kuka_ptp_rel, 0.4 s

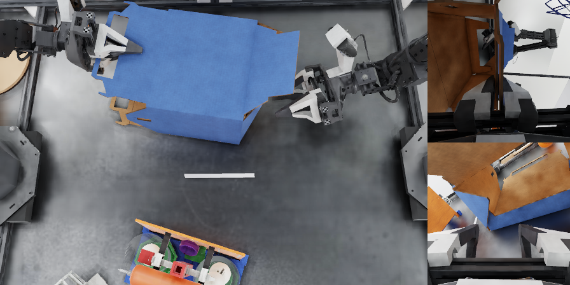R joints -52 25 57 -65 -72 41, 135 -123 63, -18 96 -23, 84 3 -54, 51. L joints 68 13 52 -103 75 66, 220 158 133, -7 -99 -14, -1 -14 99, 2. Camera -173 -7 781, 30 2 -95, 0 -100 -2

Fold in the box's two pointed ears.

R: PTP_REL {A1 -2.12, A2 -1.01, A3 1.06, A4 -2.13, A5 -0.28, A6 0.09}
R: GRIP(50.3)
L: GRIP(0.0)
